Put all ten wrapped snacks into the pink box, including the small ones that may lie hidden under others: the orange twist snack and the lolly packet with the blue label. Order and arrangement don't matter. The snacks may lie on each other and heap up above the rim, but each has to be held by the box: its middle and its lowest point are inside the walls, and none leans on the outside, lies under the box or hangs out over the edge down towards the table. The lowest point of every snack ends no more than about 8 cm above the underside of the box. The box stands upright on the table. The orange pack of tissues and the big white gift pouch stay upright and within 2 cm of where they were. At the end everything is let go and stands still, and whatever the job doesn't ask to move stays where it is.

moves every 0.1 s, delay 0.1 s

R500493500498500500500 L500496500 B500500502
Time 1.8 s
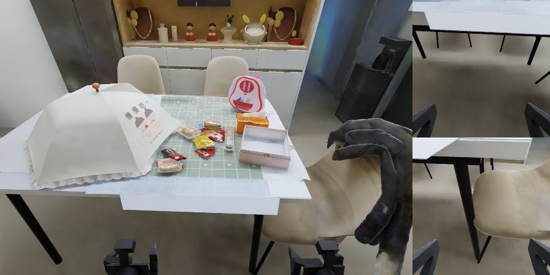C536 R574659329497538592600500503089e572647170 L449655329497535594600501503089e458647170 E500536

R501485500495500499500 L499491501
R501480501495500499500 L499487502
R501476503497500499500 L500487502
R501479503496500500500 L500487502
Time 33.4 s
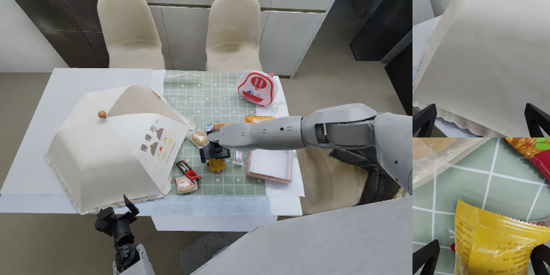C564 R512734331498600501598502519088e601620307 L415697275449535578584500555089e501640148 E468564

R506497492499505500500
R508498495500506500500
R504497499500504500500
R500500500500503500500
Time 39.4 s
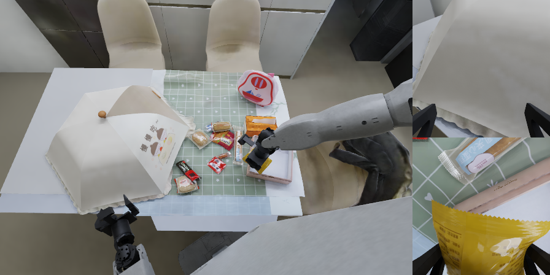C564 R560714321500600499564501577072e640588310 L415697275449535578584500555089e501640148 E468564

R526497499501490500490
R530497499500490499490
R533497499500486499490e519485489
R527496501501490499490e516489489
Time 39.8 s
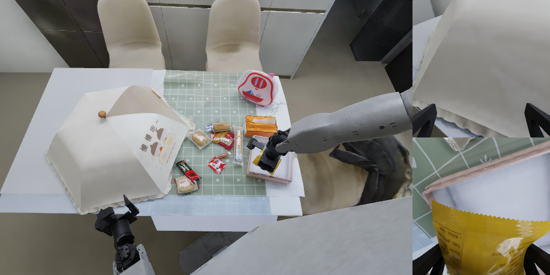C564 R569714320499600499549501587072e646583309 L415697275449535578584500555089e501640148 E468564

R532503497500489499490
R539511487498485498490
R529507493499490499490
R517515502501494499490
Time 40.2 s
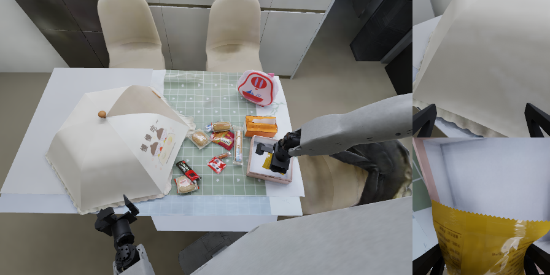C564 R580716318500600498531502595072e650580306 L415697275449535578584500555089e501640148 E468564

R510524504501494500490e497515494
R508527500500494500490e496518492
R505527492499497500490
R507526486
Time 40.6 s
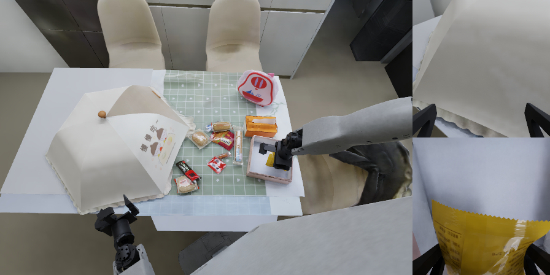C564 R584723323499600502524498597072e650583304 L415697275449535578584500555089e501640148 E468564

R503519491
R499512500
R499510500
R500508500
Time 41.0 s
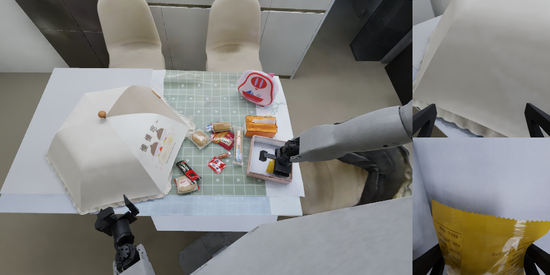C564 R586731319501600500524499597072e647588303 L415697275449535578584500555089e501640148 E468564

R500506499
R500506499e499506495
R500507499e499506494
R502508495
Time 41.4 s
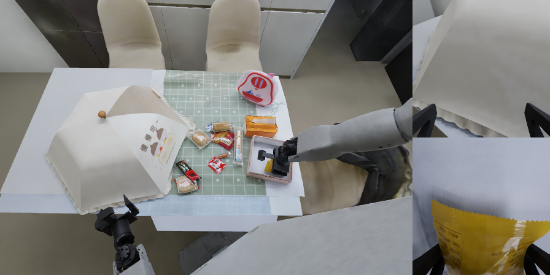C564 R585734321500600501525499597072e646591303 L415697275449535578584500555089e501640148 E468564

R503504494
R501501497
hold
hold
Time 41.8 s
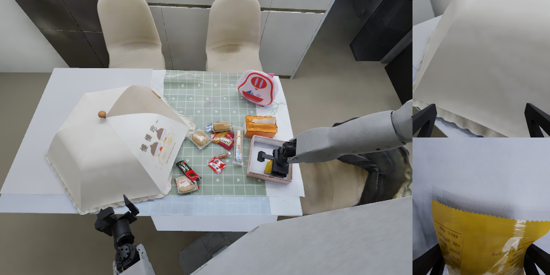C564 R585735320500600501525499597072e646592302 L415697275449535578584500555089e501640148 E468564

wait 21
R500498500500500501514
R500498500500500501510
R501498500500500500508
hold
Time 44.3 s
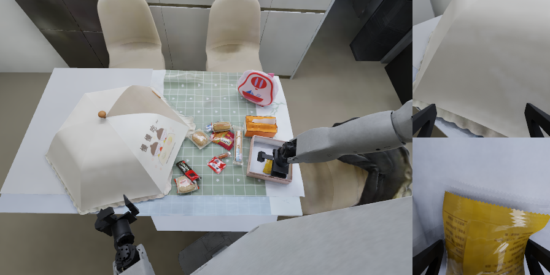C564 R585736319500600500524500597080e646592302 L415697275449535578584500555089e501640148 E468564

hold
hold
R500475500
R500452500
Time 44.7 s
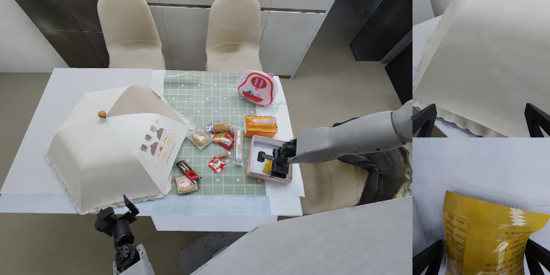C564 R585735319500600500524500597080e647591302 L415697275448535578584500555089e501640148 E468564

R494442508500497501483
R490446521501495501483
R478467531502495502492
R472485532502495503500
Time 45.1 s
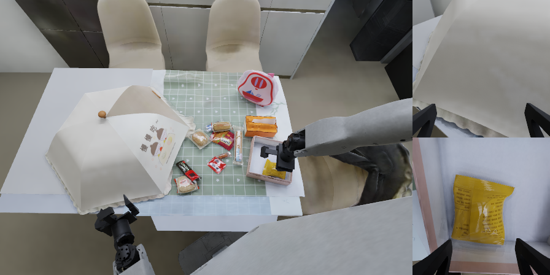C564 R584716321500600499519501598063e652581303 L415697275449535578584500555089e501640148 E468564

R466496526501495503500
R477498516500497502500
R479499519500497501500
R475500522500496501500
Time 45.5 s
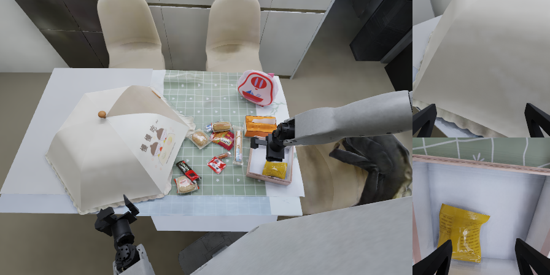C564 R572715329496600499513502599063e647583307 L415697275449535578584500555089e501640148 E468564

R471499530502496502500
R476497521501497502500
R475498519500497502500
R473499522500496502500
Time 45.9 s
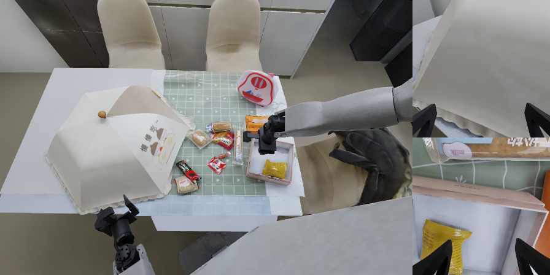C564 R565715337495600499508501600063e642587310 L415697275449535578584500555089e501640148 E468564

R470500529501496502500
R475498520501497502500
R475497520501497502500
R474499522501496502500
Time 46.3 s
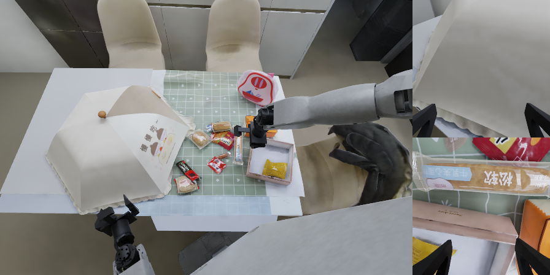C564 R555716345493600499503501600063e634591314 L415697275448535578584500555089e501640148 E468564

R471500527501495502500
R477497521501497502500
R473496519500497502500
R472498522500496502500
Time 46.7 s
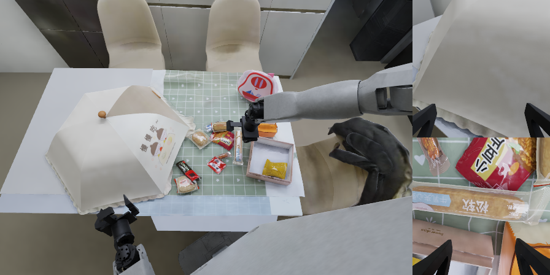C564 R547717353492600498498502600063e627593318 L415697275448535578584500555089e501640148 E468564

R471499529501495502500
R475497520501497502500
R474496519501497502500
R473499521501496502500
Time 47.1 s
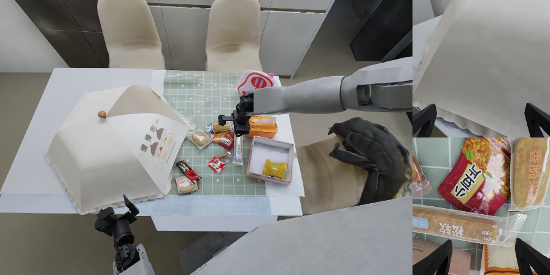C564 R538717361490599498493501600063e618596321 L415697275448535578584500555089e501640148 E468564

R475501525501496501500e474510504
R476497519501497502500e479508503
R481504512500498502500
R489511505499498501500
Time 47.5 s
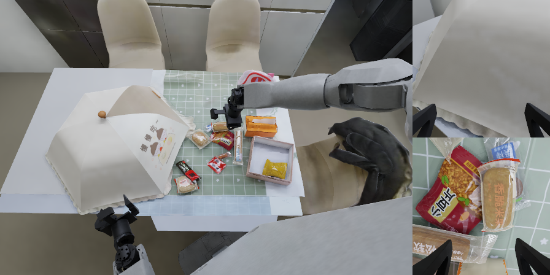C564 R529717370487599499488499599063e609599323 L415697275448535578584500555089e501640148 E468564

R493511508500498500500
R492507505
R491505504
R492504504
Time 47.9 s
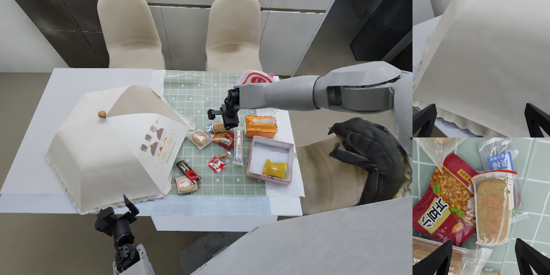C564 R527722372487599498486500599063e604601323 L415697275448535578584500555089e501640148 E468564

R494503504500499501500
R495503503
R496504504500498500500
R496503503
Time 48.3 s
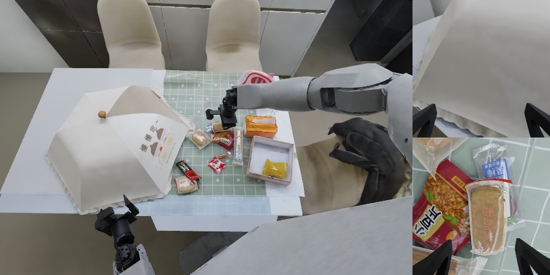C564 R525724373486599498485500599063e601603323 L415697275448535578584500555089e501640148 E468564

R496500501
R497498500e500502497
R498498500e501502497
R499498501
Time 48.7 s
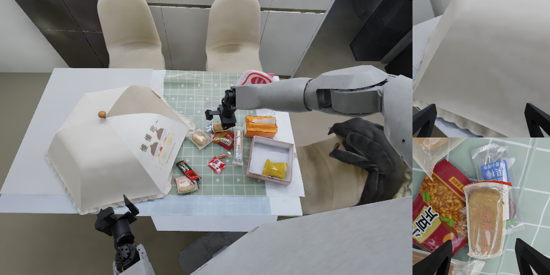C564 R524724375486599498483500599063e599604323 L415697275448535578584500555089e501640148 E468564

R501500498
hold
R499497501
hold
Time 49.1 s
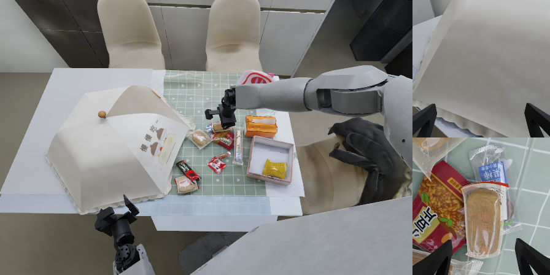C564 R524724375487599498483500599063e599604323 L415697275448535578584500555089e501640148 E468564

hold
hold
hold
hold
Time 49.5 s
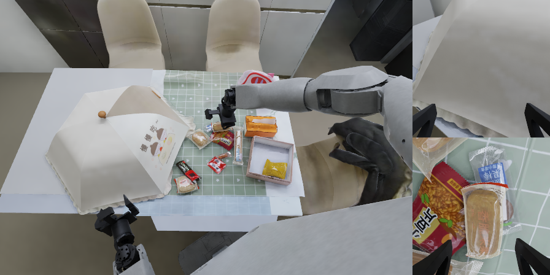C564 R524724374486599498483500599063e599604323 L415697275448535578584500555089e501640148 E468564

hold
R499506501
R497512501500501500500
R495514499
R494511497
R495508498
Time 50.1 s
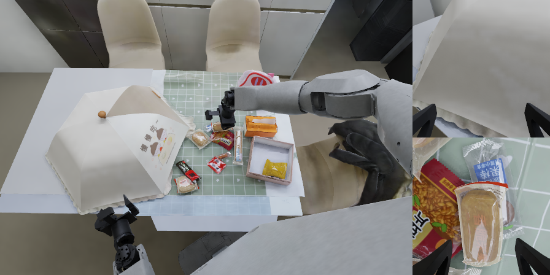C564 R524729375487599498485500599063e596606322 L415697275448535578584500555089e501640148 E468564

R496504499
R499504500
R499506500
R499507500
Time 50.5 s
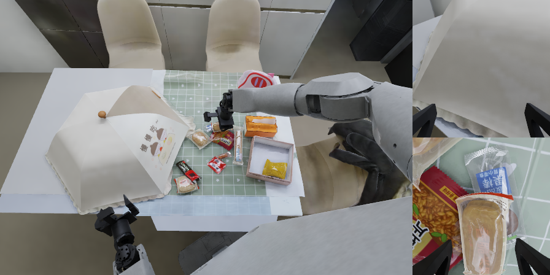C564 R522731375487599498484500599063e593608321 L415697275448535578584500555089e501640148 E468564

R498505498
R498503498
R499501499500501501460
R500500500500501500460
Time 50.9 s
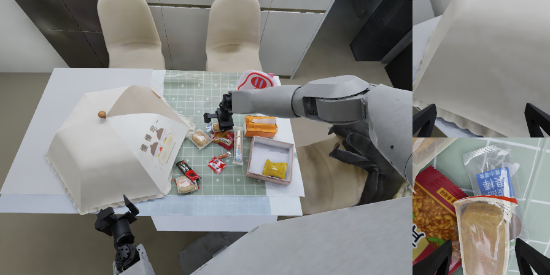C564 R522733374487599497484500599055e592609320 L415697275448535578584500555089e501640148 E468564

R500499500500500500460
R499499500500500500460
R499498501500500500460
R499498500500500500460
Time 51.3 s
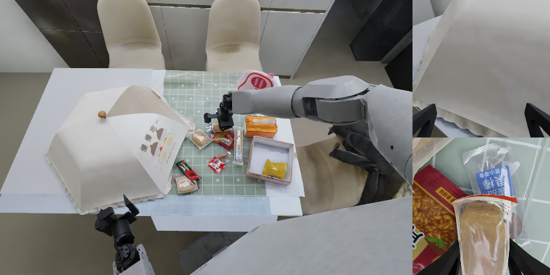C564 R522733374487599498485500599045e592609320 L415697275448535578584500555089e501640148 E468564

R499498501
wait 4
R499477499
R500454500
R509447496500502501490
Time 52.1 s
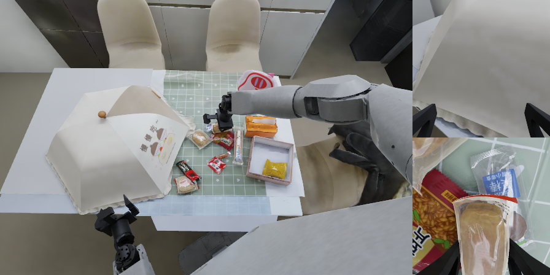C564 R521730371487599496484502599044e594608321 L415697275448535578584500555089e501640148 E468564

R514463508503504501490
R524468503503504500490
R531480490501505499490
R531489477499504500490
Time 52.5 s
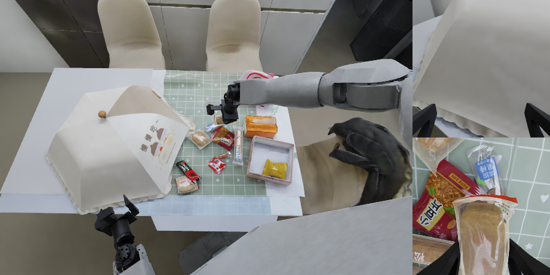C564 R526714373486599501489498599044e608599323 L415697275448535578584500555089e501640148 E468564

R537499479500505499490
R539501478500505499490e536495483
R538500479501505499490e536494483
R539501481501505499490
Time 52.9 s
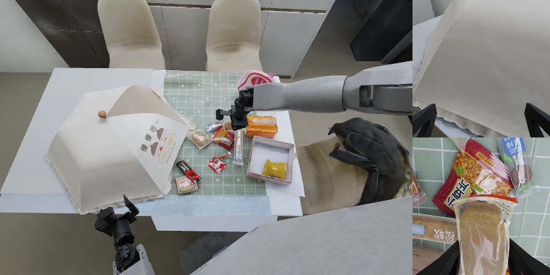C564 R537713364485599501496498600044e622596319 L415697275448535578584500555089e501640148 E468564

R539501479500505499490
R538500479500505499490
R537498482501505499490
R537498482501505499490
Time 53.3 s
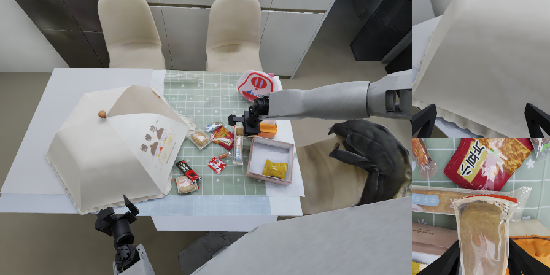C564 R550713356486599503503497600044e633593313 L415697275448535578584500555089e501640148 E468564

R537499480500505499490
R536500480500505499490
R536499481501505500490
R536498481501505500490
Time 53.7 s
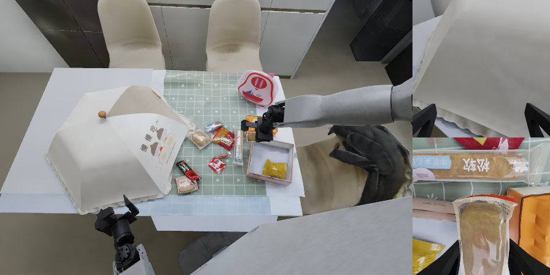C564 R563714349487599505510496599044e643588308 L415697275448535578584500555089e501640148 E468564

R536498480501505499490
R537499481501505499490
R535500481500505500490
R535500482501505499490
